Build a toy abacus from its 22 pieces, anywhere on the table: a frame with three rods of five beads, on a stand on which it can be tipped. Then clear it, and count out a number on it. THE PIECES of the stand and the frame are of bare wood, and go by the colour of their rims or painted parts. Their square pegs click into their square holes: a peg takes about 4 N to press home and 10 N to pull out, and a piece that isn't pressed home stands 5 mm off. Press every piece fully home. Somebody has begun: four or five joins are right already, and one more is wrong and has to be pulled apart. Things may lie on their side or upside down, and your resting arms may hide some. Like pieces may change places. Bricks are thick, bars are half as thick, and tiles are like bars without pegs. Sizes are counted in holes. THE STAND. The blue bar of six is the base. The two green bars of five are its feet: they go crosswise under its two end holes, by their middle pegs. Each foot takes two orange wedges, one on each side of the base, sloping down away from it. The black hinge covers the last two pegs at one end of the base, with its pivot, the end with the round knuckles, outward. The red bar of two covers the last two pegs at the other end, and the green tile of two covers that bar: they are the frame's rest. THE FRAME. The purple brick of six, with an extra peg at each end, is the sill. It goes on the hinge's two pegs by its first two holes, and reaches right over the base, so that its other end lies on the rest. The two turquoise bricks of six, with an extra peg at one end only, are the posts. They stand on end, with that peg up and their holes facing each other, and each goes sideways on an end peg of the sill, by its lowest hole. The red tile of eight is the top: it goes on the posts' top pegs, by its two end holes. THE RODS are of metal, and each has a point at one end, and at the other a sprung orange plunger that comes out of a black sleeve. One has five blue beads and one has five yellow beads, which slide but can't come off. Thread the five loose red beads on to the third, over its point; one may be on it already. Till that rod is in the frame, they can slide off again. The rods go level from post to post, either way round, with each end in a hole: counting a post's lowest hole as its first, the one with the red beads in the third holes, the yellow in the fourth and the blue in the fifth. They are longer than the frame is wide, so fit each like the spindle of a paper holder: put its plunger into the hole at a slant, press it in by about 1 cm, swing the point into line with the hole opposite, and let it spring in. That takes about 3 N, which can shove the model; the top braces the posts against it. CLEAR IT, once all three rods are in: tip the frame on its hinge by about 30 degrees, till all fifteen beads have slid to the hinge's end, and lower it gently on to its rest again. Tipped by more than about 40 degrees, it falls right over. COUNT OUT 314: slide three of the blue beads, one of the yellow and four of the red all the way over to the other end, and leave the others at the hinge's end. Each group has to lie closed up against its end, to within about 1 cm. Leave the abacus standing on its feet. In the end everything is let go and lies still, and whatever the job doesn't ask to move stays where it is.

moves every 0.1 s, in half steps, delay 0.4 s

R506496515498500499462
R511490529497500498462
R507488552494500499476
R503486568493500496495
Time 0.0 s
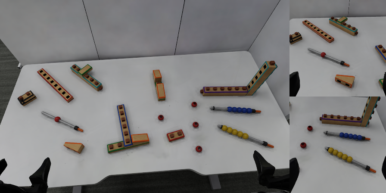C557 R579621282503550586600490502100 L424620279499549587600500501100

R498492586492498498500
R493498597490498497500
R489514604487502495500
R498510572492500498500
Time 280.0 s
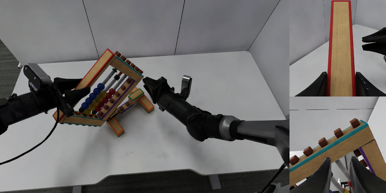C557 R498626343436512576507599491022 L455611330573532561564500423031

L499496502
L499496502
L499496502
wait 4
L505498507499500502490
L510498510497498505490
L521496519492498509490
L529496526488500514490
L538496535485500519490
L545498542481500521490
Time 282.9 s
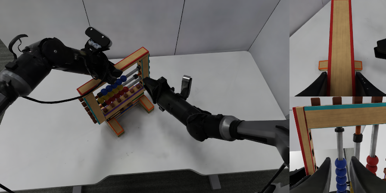C557 R498626343436512576507599491022 L475615347551574544565500424031

L506502497
L506502497
L506502497
L504500497
L504500497
hold
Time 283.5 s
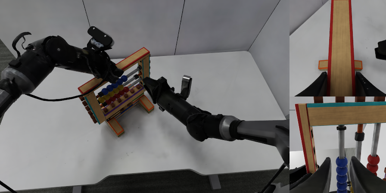C557 R498626343436512576507599491022 L476616348550575543565500424031

hold
R490500497508494491479 L501500498500502500526
R481500494515488481479 L501500498500500500526
R467498489530480467492 L501500498500500500521
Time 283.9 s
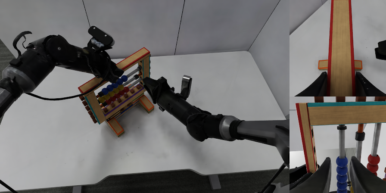C557 R498626343436512576507599491022 L476616348550576542565500424031

R458498485540476458500
R449500480553470447500
R445504476561466440500
R441506471570462434500 L488480498
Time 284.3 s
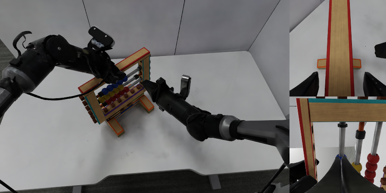C557 R497625342434512574512599495000 L476616347550576541564499423054

R441508471575460432500 L473462494503496499500
R442510472578460434500 L470452464504502505500
R446514474579460437500 L468448438508508509500
R454516479575464444500 L471460405513518521500
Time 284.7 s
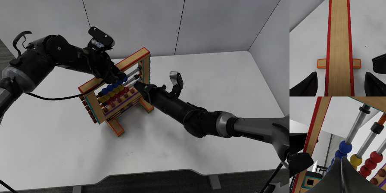C557 R489624339425511565536590526000 L476616347550576541564499423055

R462516486571466448500 L474478384517524530500
R467516493561472456500 L470498373522528538500
R471516498553476463500 L468508374528530541500
R479514513537484475500 L462516389529530539500
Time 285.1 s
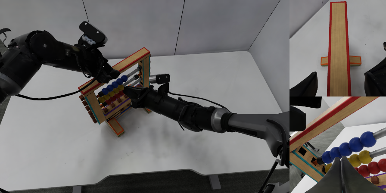C557 R481625334416514552551554567000 L472608342549576543563504422055

R484512525520490484500 L460518404529528535500
R491510525509496492500 L462518426527524529500
R498508520 L467516440525522525500
R502508513 L472514457520518521500
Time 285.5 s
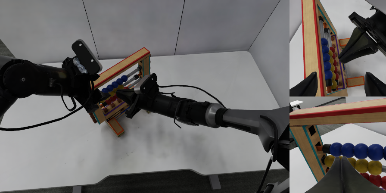C557 R475626332411517542545517588000 L468606322541579546547526415055

R503508511 L477512467516514516500
R503508511 L486508480511508509500
R503506511 L493506492507504504500
R502506508 L497504498
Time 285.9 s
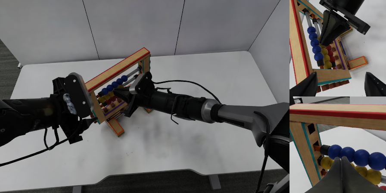C557 R473626334410518540542508590000 L462608309535578552528544415055

R502502505 L498504499
R501502503 L500504500
L500504500
hold
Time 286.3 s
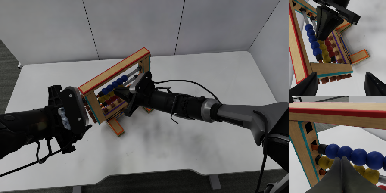C557 R473627335411519540542508590000 L460609306534577555522550416055

hold
hold
hold
hold
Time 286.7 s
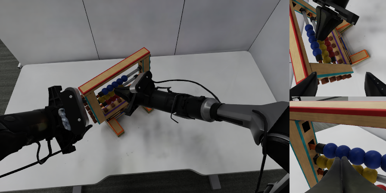C557 R474627335411519541543508590000 L460609306534576555522550416055

R494500506
R488502514
R487502515
R489504515
R495502513
R499500513
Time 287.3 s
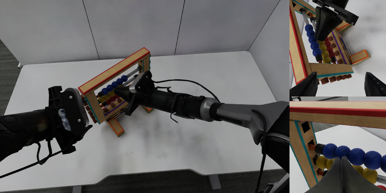C557 R473627336411519541543508590000 L460609306534576555522551416055

R513500519
R524500523
R533502528
R533498528
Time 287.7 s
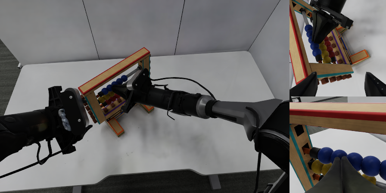C557 R471628338411519541543508590000 L460609306534576555522551416055

R529496526
R528494523
R524494518
R521494516
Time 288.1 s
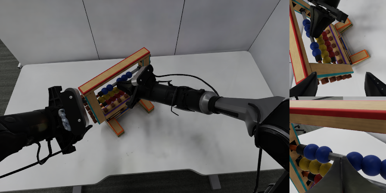C557 R476629343411521542544508589000 L460609306534576555522551416055

R511494509
R503494502
R505492491
R510490483
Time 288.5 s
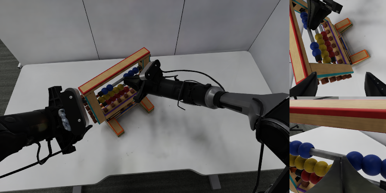C557 R481629347411521542544508589000 L460609306534576555522551416055

R515490474
R517486466
R491504458
R466524455
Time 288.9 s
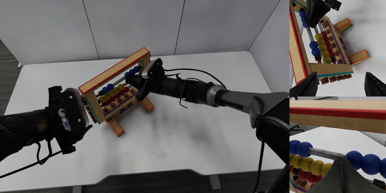C557 R482629348411521541543509590000 L460609306534576555522551416055

R452536455
R448540457
R468528471
R484512484
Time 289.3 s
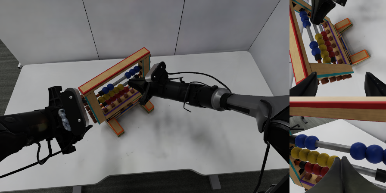C557 R484629344411521541544509589000 L460609306534576555522551416055

R494500490
R497498494
R496498491
R496498491
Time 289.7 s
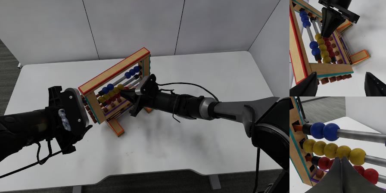C557 R477635338411521541543509590000 L460609306534576555522551416055

R497498494
R497500496
hold
hold
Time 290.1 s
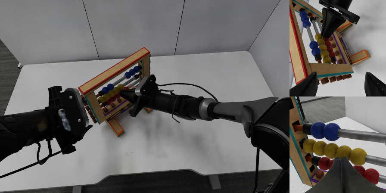C557 R477635338411520541543509590000 L460609306534576555522551416055

hold
hold
R498502512
R493502524
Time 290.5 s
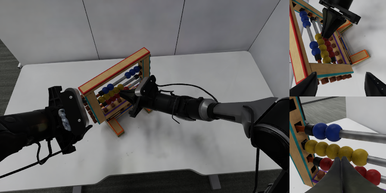C557 R476635338411519541543509590000 L460609306534576555522551416055

R492502526
R493500524
R500500521
R504496521
R517494528
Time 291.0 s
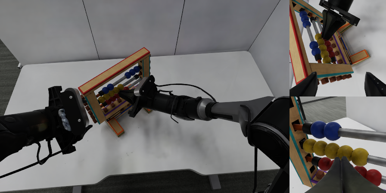C557 R475636339411519541543509590000 L460609306534576555522551416055

R527496534
R534496538
R537494537
R536494534
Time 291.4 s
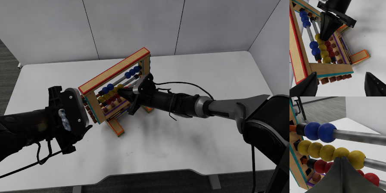C557 R475637341411519540542509590000 L460609306534576555522551416055

R534494533
R529494530
R526494526
R519494520
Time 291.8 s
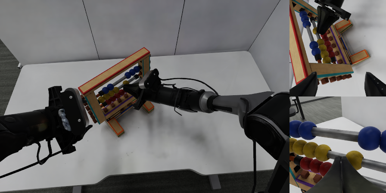C557 R480637346411520541543509590000 L460609306534576555522551416055

R511494513
R511492501
R514488492
R519488483
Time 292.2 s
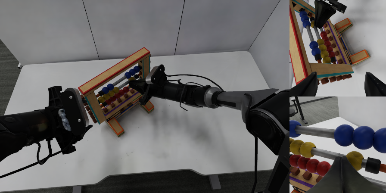C557 R484637350411520541543509590000 L460609306534576555522551416055

R523486476
R495496468
R467508461
R446516453
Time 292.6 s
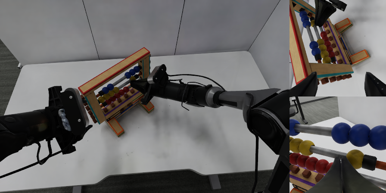C557 R486637349411520540543510590000 L460609306534576555522551416055

R437520449
R440526452
R444530457
R451526465
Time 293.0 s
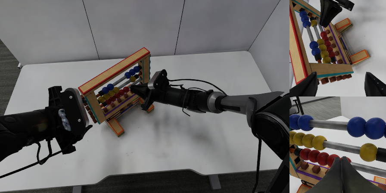C557 R484637343410519540542510590000 L460609306534576555522551416055

R457524471
R475516484
R489508496
R498502503
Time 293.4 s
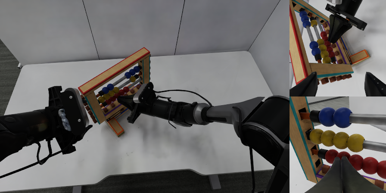C557 R473641334410518540542509590000 L460609306534576555522551416055

R502502505
R502502505
R500502504
R500500504
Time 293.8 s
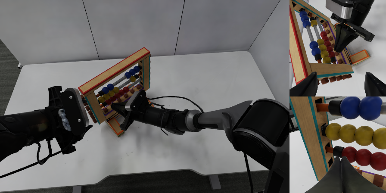C557 R469643330410518540542509590000 L460609306534576555522551416055

R500500504
hold
hold
hold
hold
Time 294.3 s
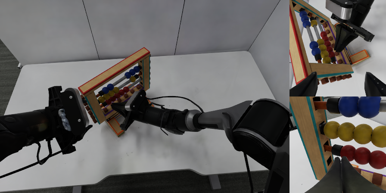C557 R469644331411520540543509590000 L460609306534576555522551416055

hold
R498502515
R496504528
R493504528
R491506520
R491504511
R494504506
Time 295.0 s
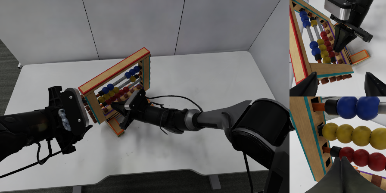C557 R468643332411519541543508590000 L460609306534576555522551416055

R498504503
R501504503
R504504505
R508502507
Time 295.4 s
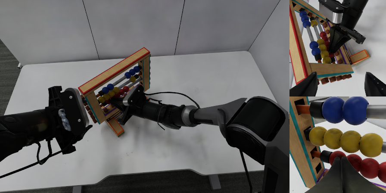C557 R467644336411519541543508590000 L460609306534576555522551416055

R517500514499500502500
R526498519
R532498525
R535496524
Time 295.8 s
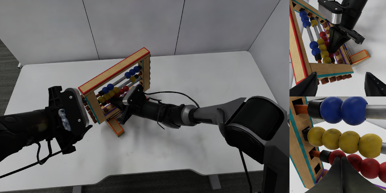C557 R467644336411519541543508590000 L460609306534576555522551416055

R535496527
R535496527
R533496523
R529498521
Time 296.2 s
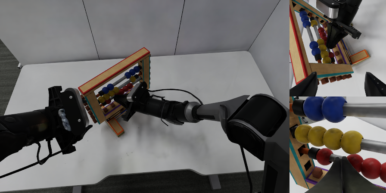C557 R471644340411519541543507590000 L460609306534576555522551416055

R524496518
R522496515
R512494507
R505494503
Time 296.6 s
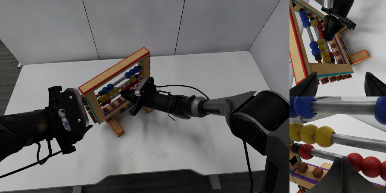C557 R477645345411520542544508589000 L460609306534576555522551416055

R512492495
R518490485
R521490475
R520486465
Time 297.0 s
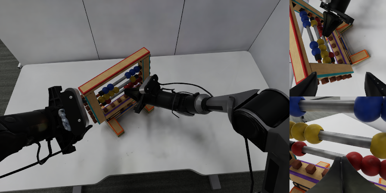C557 R479645346411520541543508590000 L460609306534576555522551416055

R511484472
R505484482
R499486490
R498488492
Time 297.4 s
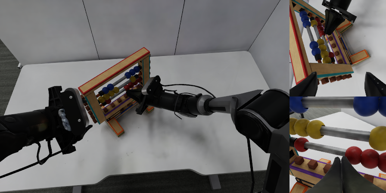C557 R482645344411520541543509590000 L460609306534576555522551416055

R498488492
R498488492
R499490493
R500496496
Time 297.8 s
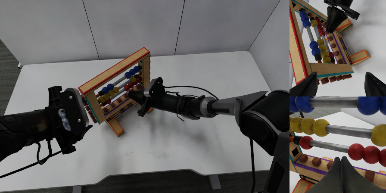C557 R483644343411520541544509589000 L460609306534576555522551416055

hold
hold
hold
hold
R510500490
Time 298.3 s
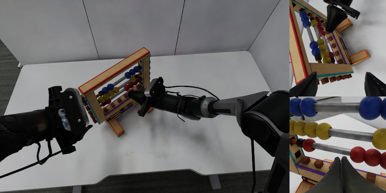C557 R483643342411519541543509590000 L460609306534576555522551416055

R522500481
R534502464500500500540
R541502456500500500540
R543502456500502500539
R544500458502502501518
R537498468502502501505
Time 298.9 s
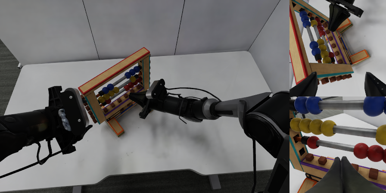C557 R484643339410519540543510590006 L460609306534576555522551416055

R531498474
R519498487
R511500497
R505500503
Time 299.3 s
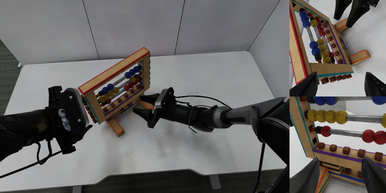C557 R491643331410519540542510590050 L460609306534576555522551416055

R504500505
R504500505
R504500505
R505500503
